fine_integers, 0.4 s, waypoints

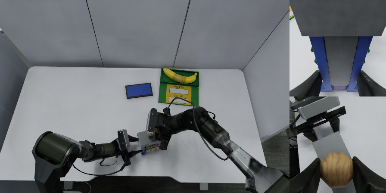R 256 -12 207, 6 51 -86, 99 -10 0, 38. L 240 42 59, 26 -83 -49, -95 -30 0, 46. Camera 17 27 952, 46 0 -89, 3 -100 2
25593,-1158,20708,-20264,-18315,-5610,3777,24045,4243,5910,18492,-13568,10833,4602

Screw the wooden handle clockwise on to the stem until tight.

25697,-1130,20407,-21258,-17212,-5820,0,23946,4357,5607,18626,-13622,10650,9
